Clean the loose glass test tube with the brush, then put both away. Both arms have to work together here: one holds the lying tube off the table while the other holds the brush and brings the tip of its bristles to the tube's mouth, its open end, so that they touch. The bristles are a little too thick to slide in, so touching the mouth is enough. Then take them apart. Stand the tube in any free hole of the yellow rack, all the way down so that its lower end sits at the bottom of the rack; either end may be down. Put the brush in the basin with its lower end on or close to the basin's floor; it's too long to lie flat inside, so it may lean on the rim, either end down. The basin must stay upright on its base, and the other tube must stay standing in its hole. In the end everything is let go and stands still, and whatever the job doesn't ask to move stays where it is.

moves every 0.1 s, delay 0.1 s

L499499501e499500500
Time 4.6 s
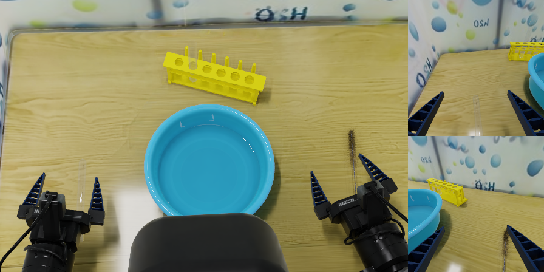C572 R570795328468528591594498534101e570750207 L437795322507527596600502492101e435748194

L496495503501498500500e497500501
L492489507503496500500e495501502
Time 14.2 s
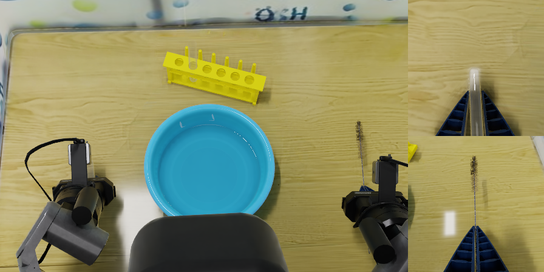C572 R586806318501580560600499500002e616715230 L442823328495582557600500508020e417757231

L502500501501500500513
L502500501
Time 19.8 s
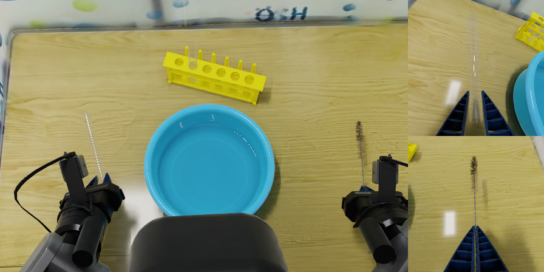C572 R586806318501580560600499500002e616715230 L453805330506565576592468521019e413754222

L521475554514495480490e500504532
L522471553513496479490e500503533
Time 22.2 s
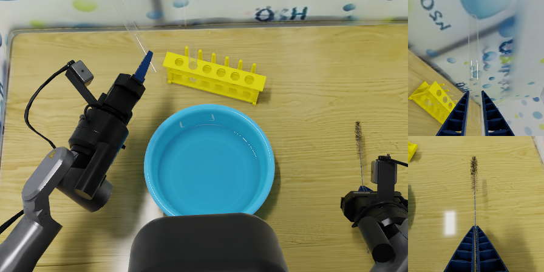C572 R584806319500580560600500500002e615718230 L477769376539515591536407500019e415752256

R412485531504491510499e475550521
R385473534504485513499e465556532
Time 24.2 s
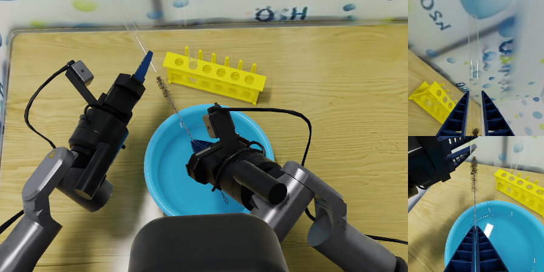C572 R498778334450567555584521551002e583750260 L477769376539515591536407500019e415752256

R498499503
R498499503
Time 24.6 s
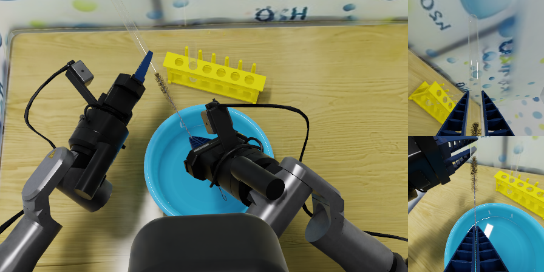C572 R498777335450567555584521551002e583750262 L477769376539515591536407500019e415752256

R498499503
R499499502
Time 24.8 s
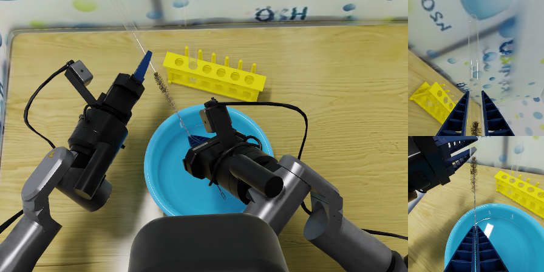C572 R497777336450567555583521551002e582750262 L477769376538516591537407500019e415752256

L502500499
R500499502 L502500499
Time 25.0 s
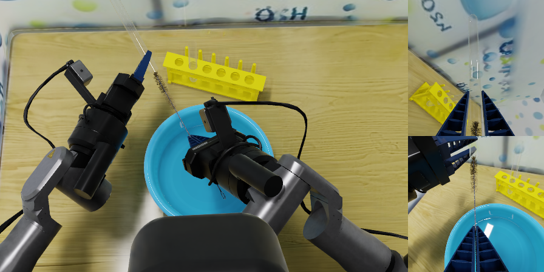C572 R497778336450567554584521551002e582750263 L477769376538515591537407500019e415752256

R500499502 L502500499
L502500499
R499498501
R499498501
R499498501
R499499501
R499498502
R499498502
R500498502
R500498502
R506501494499498496499 L503500500497499496490
R513503487496496492499 L504500501495498493490
R512504487496496493499 L502500505492496490490
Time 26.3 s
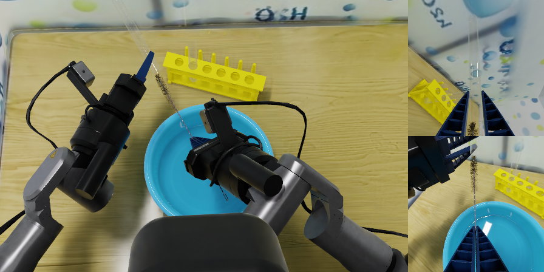C572 R499778334452570552583519552002e583749263 L478769376539516591533406503019e415753256

R509504491497497495499 L501499507490495488490
R509505491497497495499 L503496507490495488490
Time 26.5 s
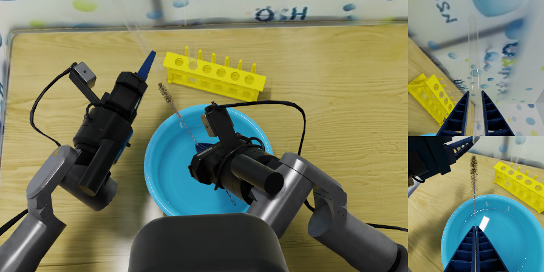C572 R501779332454574549583517553002e584748265 L479770376538520591524404511019e416753257

R510505492497497495499 L503496507489495487490
R510507491497497495499 L502495508489495487490
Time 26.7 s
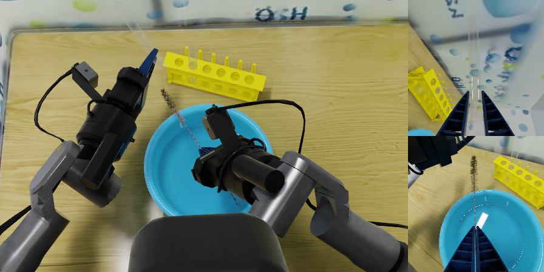C572 R503780330455577546582515555002e586747265 L481769377537523590514403519019e417752259

R510507492498497495499 L501495509489495488490
R509508491497497495499 L502494509489495487490
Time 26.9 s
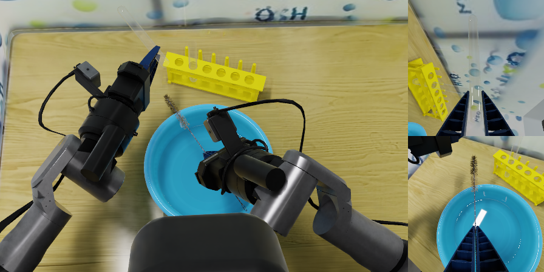C572 R505782329457579544582513556002e587746266 L482769378537528589504404528019e418752261

R509509491497497495499 L502493508489496487490
R509510492497497494499 L502494508489496487490
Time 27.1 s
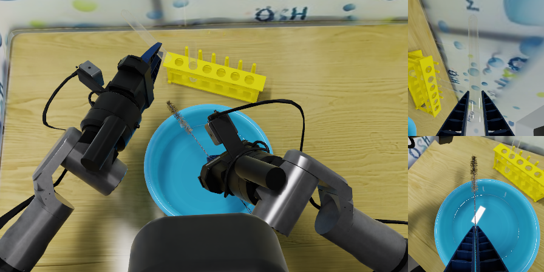C572 R507783327459581541581512558002e587745266 L483768379537532587494407536019e419751263

R510511491496497494499 L500494509489495488490
R509510492497497495499 L500494509488495488490
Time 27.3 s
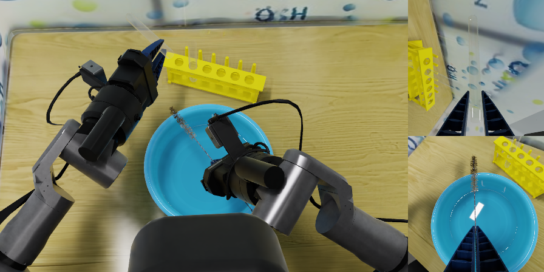C572 R509785325462584538580510559002e588744267 L484767380538535585484412544019e420750266

R509511493497498495499 L501493508489495488490
R509512492496498495499 L501494508489495488490
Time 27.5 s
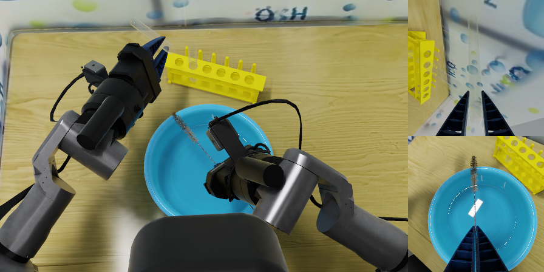C572 R511788323464586536579508561002e589744267 L485765382539540583472419552019e421749269

R509512493496497495499 L501496508488496487490
R508513493497497495499 L500495509488496488490
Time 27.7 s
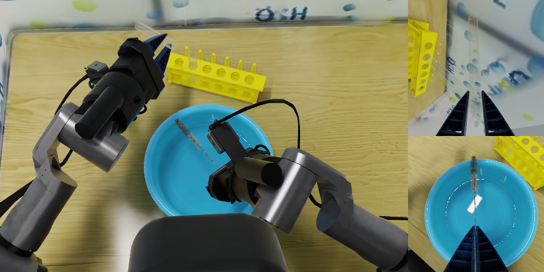C572 R512790322466588533578507562002e589743268 L487765383541543581465425557019e423748271

R508513493497497494499 L500495509488495488490
R508513494497497494499 L501495508488495488490
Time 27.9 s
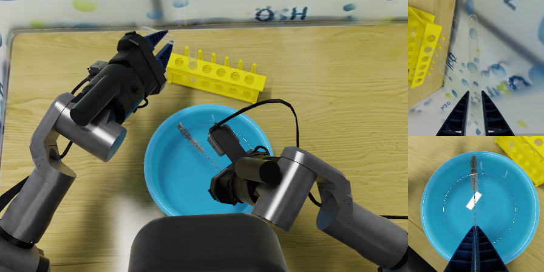C572 R514793321470590530577505564002e589743268 L488764384543547577455437563019e424747274

R507513495497498495499 L501496507487496488490
R506514494496498495499 L501496507487496488490
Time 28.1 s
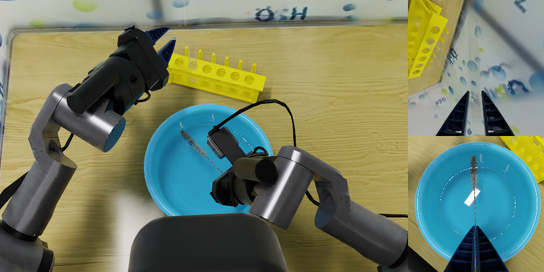C572 R515795320472592528576504564002e588743269 L488764385545549575450445567019e425746276

R505514494496497495499 L500496508488495488490
R504513495497497495499 L500498507488495488490
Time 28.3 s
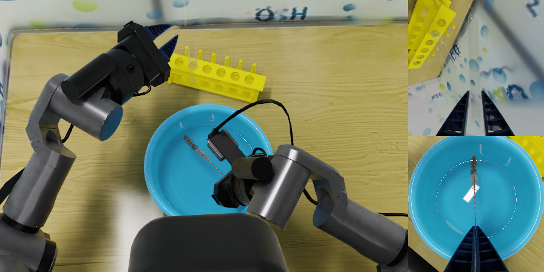C572 R517797319475593525575503566002e588743270 L489763386547552571443456570019e427744278

R504513495497497495499 L501499506487496488490e500488513
R504514496497497495499 L501500506487496488490e499487513
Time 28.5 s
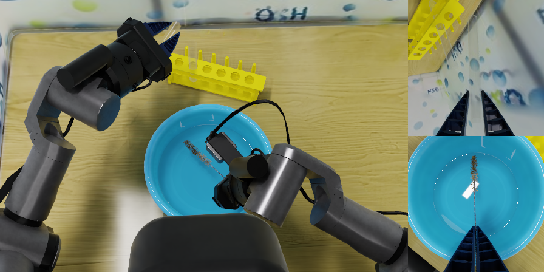C572 R517800318477595523574501567002e587743271 L490763387550554568437469572019e428742280

R504514497497498496499 L498500507488495489490
R502513498 L499504507488495489490
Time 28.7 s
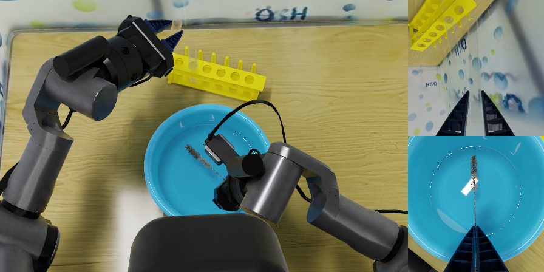C572 R518803318481596520573500569002e586743271 L491763388554556563432484572019e428740283

R501512498 L502506507488496490490
R501510498 L501504505493498495490
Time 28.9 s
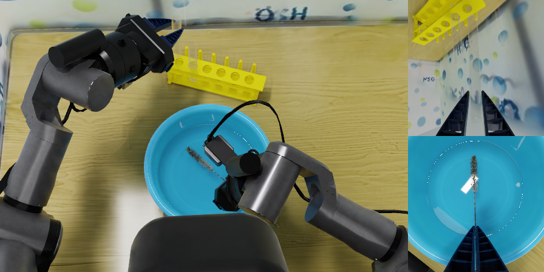C572 R518805318481596520573500569002e586743271 L492764389556556561430493571019e429739285

R501509497 L499499503
R500506498500500500523 L498499501e494497501
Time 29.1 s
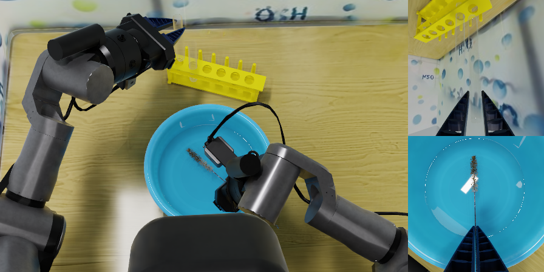C572 R519807318481596520573500569002e586744271 L492765390557557559429497571019e430738286

R500503498500500500523 L497500501e494497501
R500502498500500500515 L495500501
